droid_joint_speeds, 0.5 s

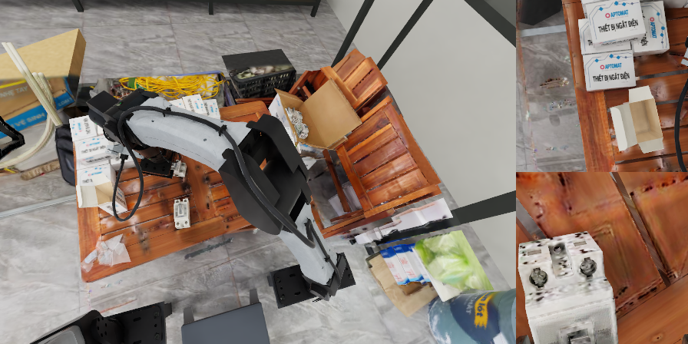R joints 45 131 112 -63 15 -25, 364 77 53, 26 -9 -96, 90 -34 28, 61. L joints 14 77 99 -84 7 12, 276 277 306, 48 -1 -88, 0 -100 1, 98. Camera 47 -5 583, 40 -24 -88, -24 -96 15

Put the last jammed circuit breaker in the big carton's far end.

[-0.17, -0.15, -0.41, 0.46, -0.46, -0.16, 0.37, 0.00, 0.00, 0.00, 0.00, 0.00, 0.00, 0.00]
